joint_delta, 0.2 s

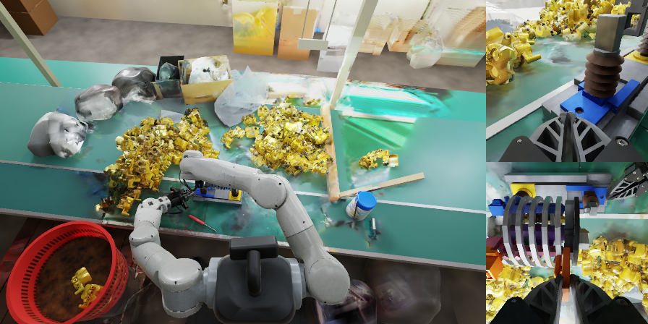R joints 19 -112 -28 -50 3 -9 72, 518 163 293, 47 -12 -87, 17 98 -4, 8. L joints 41 -48 0 -30 -74 -30 -53, 533 274 37, 55 -74 -40, -80 -59 0, 0. Camera -119 31 1310, 54 -2 -84, -5 -100 -1

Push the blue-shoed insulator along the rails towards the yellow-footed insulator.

R499499500502500499501492 L500499500501500500500500
